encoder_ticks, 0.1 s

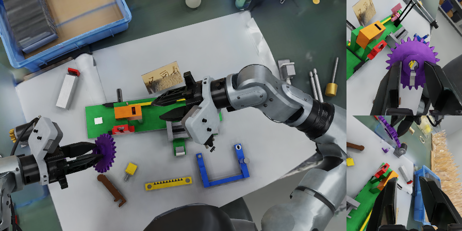R joints -69 -68 33 -18 35 2 55, 270 -8 254, 13 89 -45, 72 22 65, 27. L joints -61 90 -27 -3 -76 63 -71, 236 137 210, 2 -87 -49, -77 -32 54, 28. Camera 155 4 824, 17 -5 -98, -30 -95 0
1258,1276,2418,1842,2441,2069,2672,27,1353,3074,1741,2015,1188,2767,1245,28

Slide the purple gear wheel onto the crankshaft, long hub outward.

1218,1336,2426,1864,2384,2049,2729,26,1352,3073,1744,2016,1178,2767,1247,0
